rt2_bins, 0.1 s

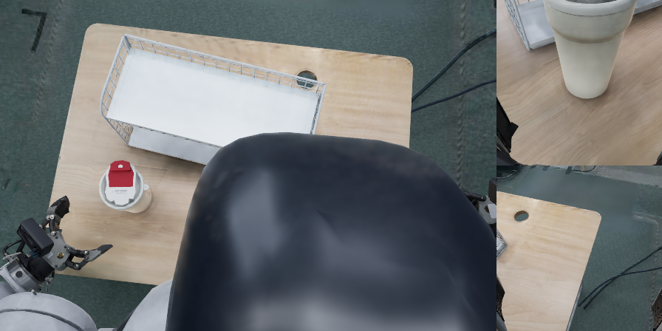R 351 -334 286, 92 28 -27, 29 -96 0, 121. L 194 363 108, 78 -61 -13, -62 -79 1, 121. Camera 113 33 1147, 22 3 -98, 12 -99 0

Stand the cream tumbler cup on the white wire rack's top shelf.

0 128 128 128 128 128 128 0 129 126 127 127 127 127 0
